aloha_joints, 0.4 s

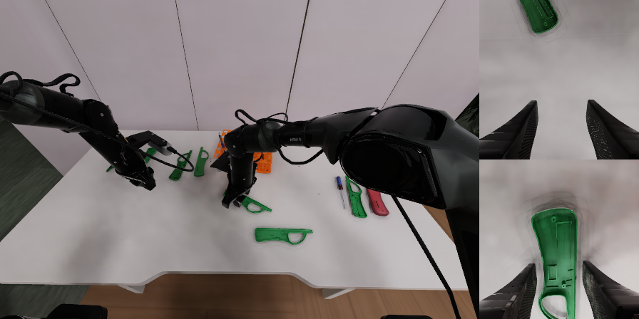R joints 42 134 -97 -3 57 -13, 323 1 18, -1 -1 -100, 87 -50 0, 44. L joints -3 100 -55 -6 42 37, 321 268 91, 10 -8 -99, -59 -81 1, 44. Camera 22 2 479, 71 1 -70, 2 -100 1
[-0.061, 1.747, -0.965, -0.104, 0.737, 0.651, 0.44, 0.734, 2.333, -1.687, -0.046, 0.994, -0.231, 0.45]

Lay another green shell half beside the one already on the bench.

[-0.061, 1.747, -0.965, -0.104, 0.737, 0.651, 0.45, 0.733, 2.330, -1.669, -0.044, 0.970, -0.233, 0.43]
